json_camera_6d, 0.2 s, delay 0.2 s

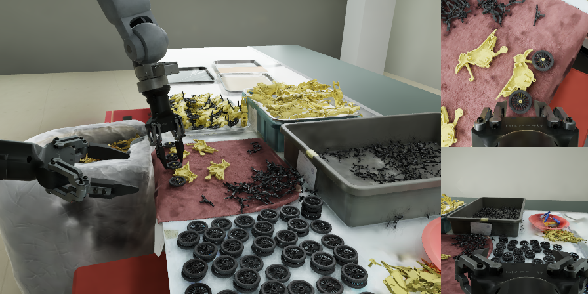R -121 33 518, 91 11 39, 32 39 -86, 102. L -118 39 925, 21 97 16, -75 26 -61, 46. Camera 421, 0 -92 -39
{"right": {"position": [-0.121, 0.033, 0.518], "rotation": [0.247, -0.916, -0.317, 0.323, 0.386, -0.864], "gripper": 0.102}, "left": {"position": [-0.118, 0.039, 0.925], "rotation": [0.627, -0.006, -0.779, -0.751, 0.262, -0.606], "gripper": 0.046}}

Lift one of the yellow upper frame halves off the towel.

{"right": {"position": [-0.121, 0.033, 0.518], "rotation": [0.247, -0.916, -0.317, 0.323, 0.386, -0.864], "gripper": 0.102}, "left": {"position": [-0.106, 0.001, 0.907], "rotation": [0.547, 0.042, -0.836, -0.818, 0.237, -0.524], "gripper": 0.045}}
